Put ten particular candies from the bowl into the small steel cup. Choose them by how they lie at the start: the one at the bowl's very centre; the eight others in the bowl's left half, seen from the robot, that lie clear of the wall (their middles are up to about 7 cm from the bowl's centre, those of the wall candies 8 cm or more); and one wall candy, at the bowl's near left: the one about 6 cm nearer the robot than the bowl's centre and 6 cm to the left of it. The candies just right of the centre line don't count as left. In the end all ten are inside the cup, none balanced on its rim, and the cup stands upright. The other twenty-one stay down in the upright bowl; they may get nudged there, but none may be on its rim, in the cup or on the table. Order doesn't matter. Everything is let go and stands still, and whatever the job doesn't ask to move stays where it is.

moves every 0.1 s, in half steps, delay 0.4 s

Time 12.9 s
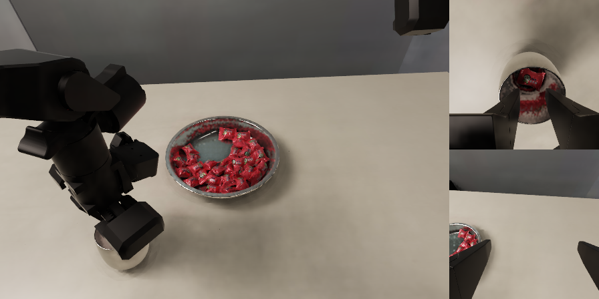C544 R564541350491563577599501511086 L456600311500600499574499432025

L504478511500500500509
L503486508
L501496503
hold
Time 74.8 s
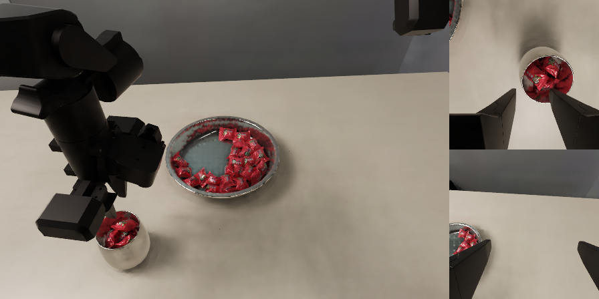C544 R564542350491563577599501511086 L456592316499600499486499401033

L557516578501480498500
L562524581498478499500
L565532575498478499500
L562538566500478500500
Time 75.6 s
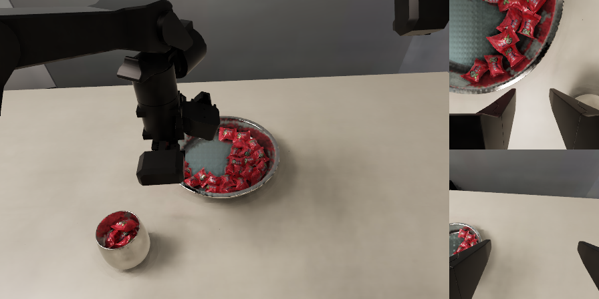C544 R564542350491563577599501511086 L474599340499600499510499400033

L507506508
hold
hold
hold
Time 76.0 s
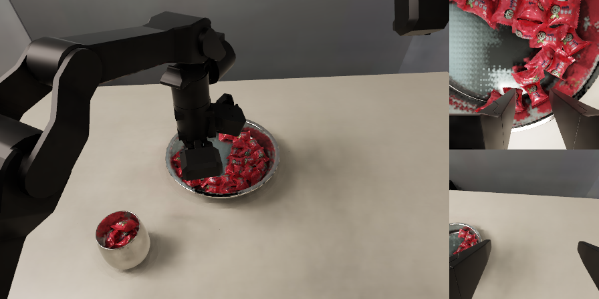C544 R564542350491563577599501511086 L483607348499600498521499402033

hold
L500512500
L501524498
L502528496
L503528499
L502528501
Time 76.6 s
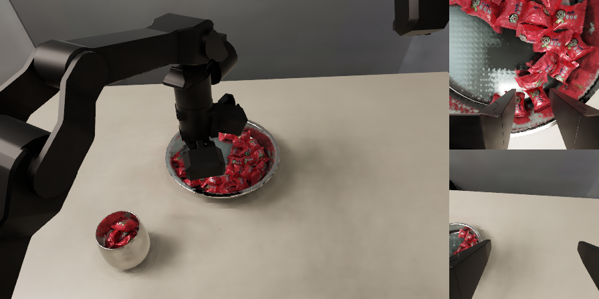C544 R564542350491563577599501511086 L484608349499600499522499402033

L500528500
L500518500
L500508500500500500495
L500502500500500500495
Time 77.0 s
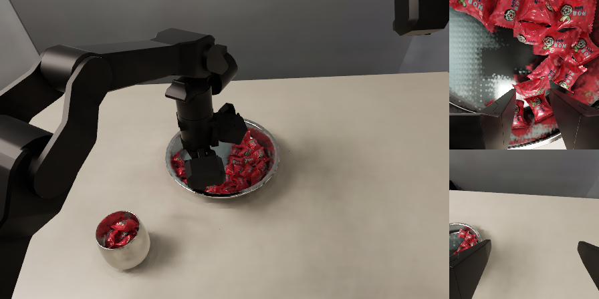C544 R564542350491563577599501511086 L484613348499600499522499402033

L500500500500500500492
L498502499500500500492
L500500500500500500492
L501500498499500502492
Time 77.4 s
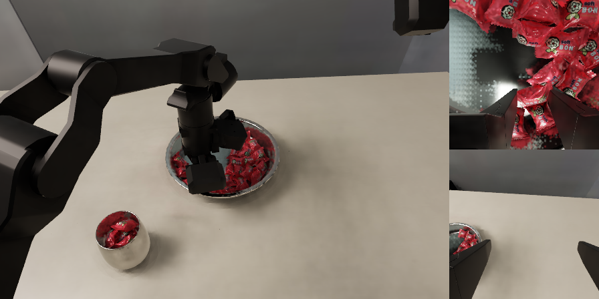C544 R564542350491563577599501511086 L484616348499600499522499402028

L500500500500500500495
L500500500500500500492
L501502498498500499495
L499500502500500500495
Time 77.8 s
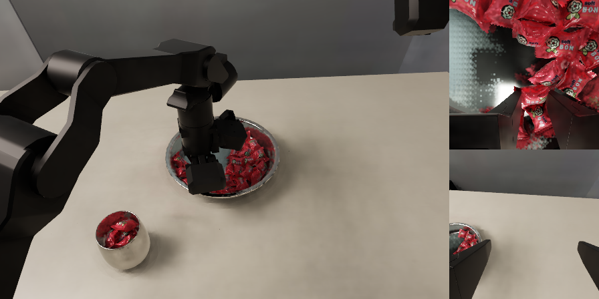C544 R564542350491563577599501511086 L484616348499600499522499402021

L500488500500500500506
L501476498
L500470500
L498472499
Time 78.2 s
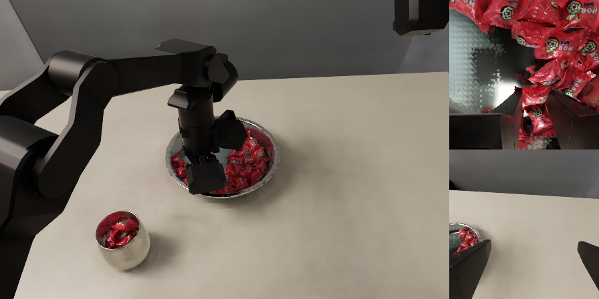C544 R564542350491563577599501511086 L484616348499600499522499402020

L497476497
L497478497
L494478493
L492482490
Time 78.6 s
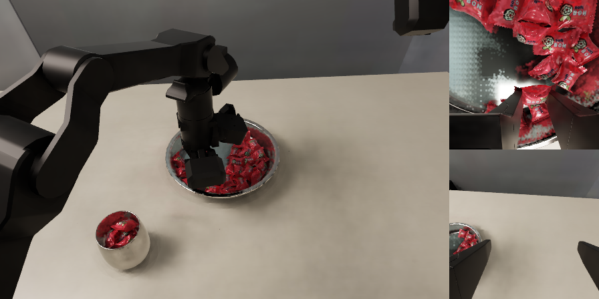C544 R564542350491563577599501511086 L484612348499600498522499402021

L493490492
L497496497
hold
hold
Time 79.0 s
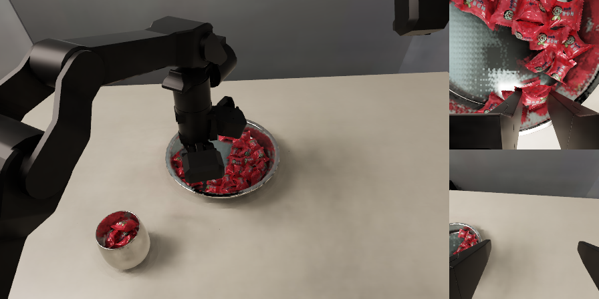C544 R564542350491563577599501511086 L483607347499600499522499402021

hold
L497496497
L487484485500498500500
L470472469500492500500
L455462453500488500500
L445458438500486500500
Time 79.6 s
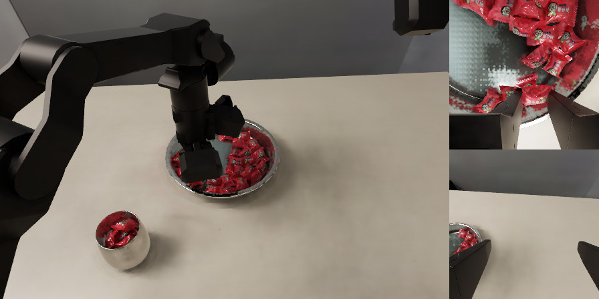C544 R564542350491563577599501511086 L482606346499600498522499402021

L438460424500484500500
L436466414500484500500
L436476409500482500500
L438486408500484500500
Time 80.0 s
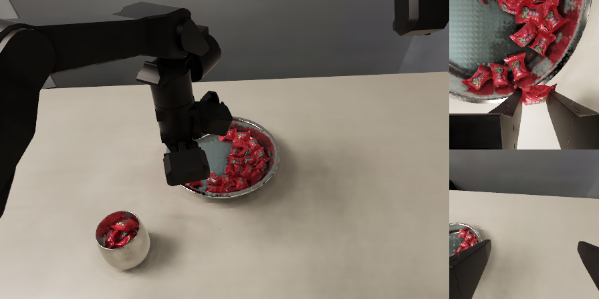C544 R564542350491563577599501511086 L476600339499600499527499404021

L446494412500484500500
L456502423500488500500
L466506440500490500500
L479504464500494500500
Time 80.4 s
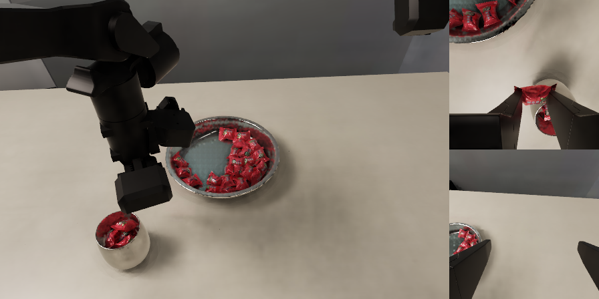C544 R564542350491563577599501511086 L464593322499600499538499407021

L491502485
hold
hold
hold
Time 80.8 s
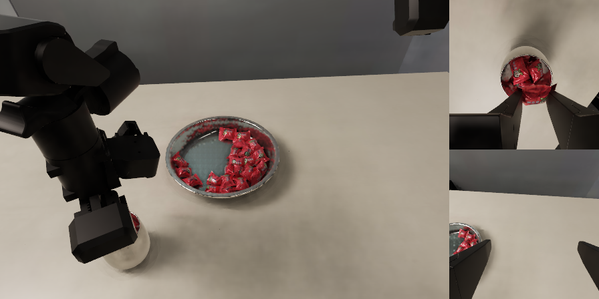C544 R564542350491563577599501511086 L455592308499600499545499411021

hold
L500510500
L502516501
L500520500
L499518502
L499518502
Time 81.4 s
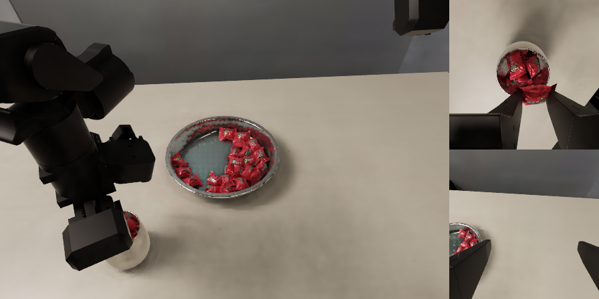C544 R564542350491563577599501511086 L455593307499600499546500411021

L500516500
L500510500
L500504500500500500514
L500500500500500500514
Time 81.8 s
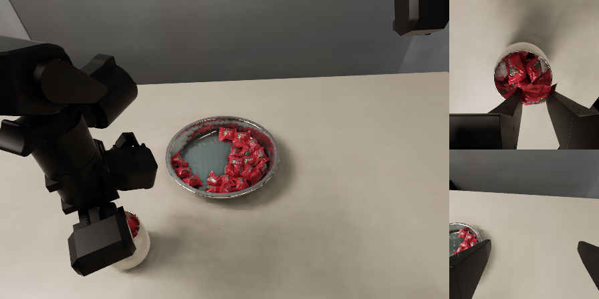C544 R564542350491563577599501511086 L455596307500600499546500411021

L500500500500500500508
hold
hold
hold
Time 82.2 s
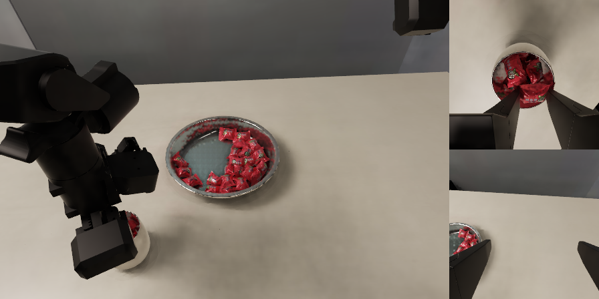C544 R564542350491563577599501511086 L455598307500600499546500411031

hold
L500488500
L500476500
L500480500
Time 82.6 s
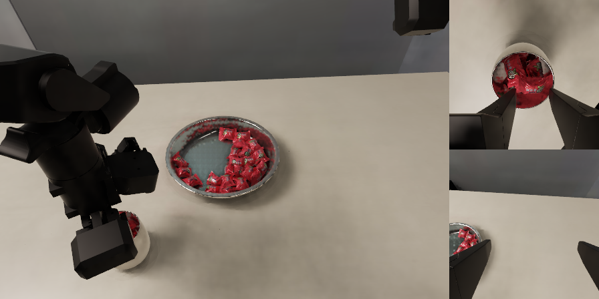C544 R564542350491563577599501511086 L455598307500600499546500411033

L505484504
L509482509
L506486507
hold
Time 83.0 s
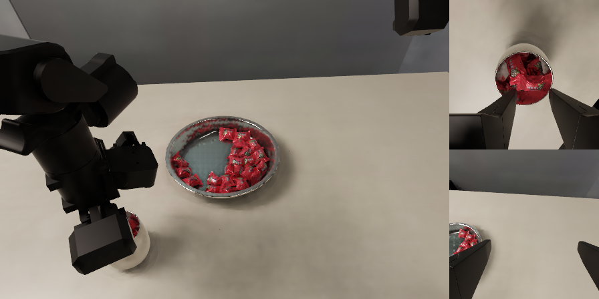C544 R564542350491563577599501511086 L455595307500600499546500411033

hold
hold
hold
L504500506
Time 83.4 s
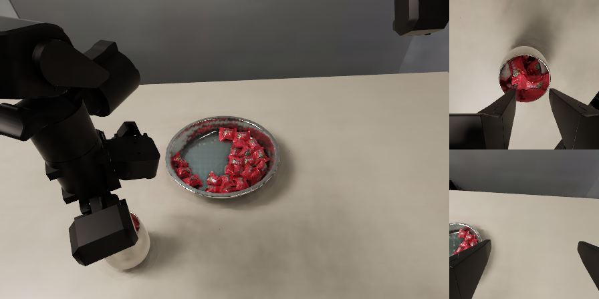C544 R564542350491563577599501511086 L456592308500600500546500411033

L512498517498496499500
L525496536500494500500
L537494554501490498500
L547498565501490498500
L558504575498488499500
L566512578500486500500
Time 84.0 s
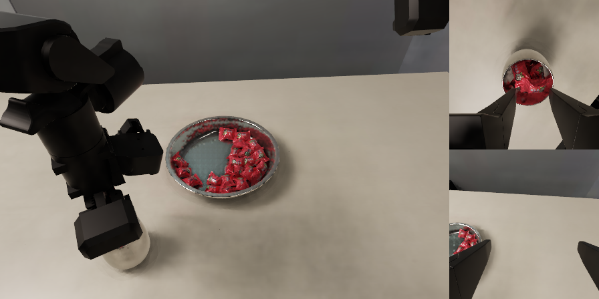C544 R564542350491563577599501511086 L458592311499600499547499412033

L570520578500484500500
L572528574500486500500
L571536565498486499500
L567540557501486498500
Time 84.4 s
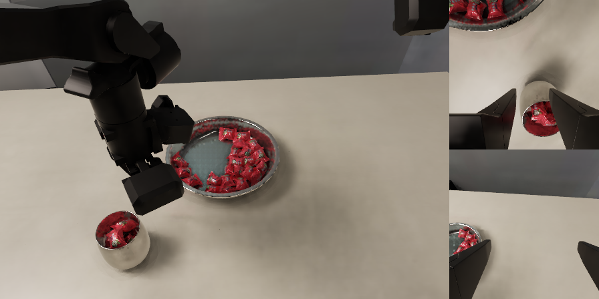C544 R564542350491563577599501511086 L467593325499600499554499416033

L560538547501488498500
L550536536500490500500
L538530524500492500500
L522518514
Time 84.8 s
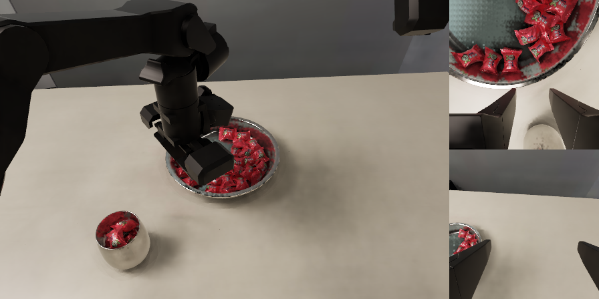C544 R564542350491563577599501511086 L481600339499600498562499421033

L510506507
L503500503
hold
hold
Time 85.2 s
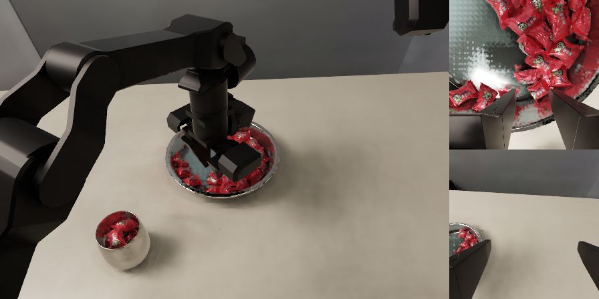C544 R564542350491563577599501511086 L490607345499600498567500426033

hold
L500512500
L499524502
L499530502
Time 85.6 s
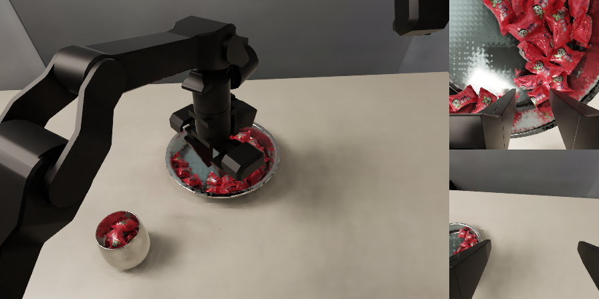C544 R564542350491563577599501511086 L491607346499600499567500426033

L502528501
L503528499
L503526499
L503518497
L501508498500500500495
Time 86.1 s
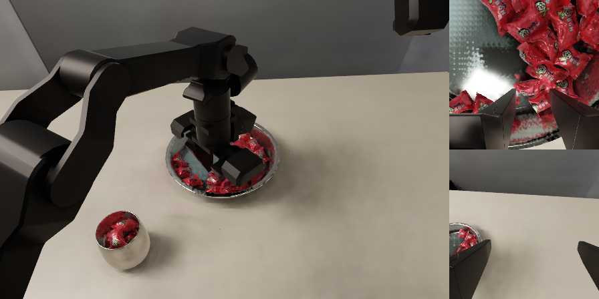C544 R564542350491563577599501511086 L491612346499600499567500426033

L501502498498500499495
L500500500500500500492
L500500500500500500492
L500500500500500500495
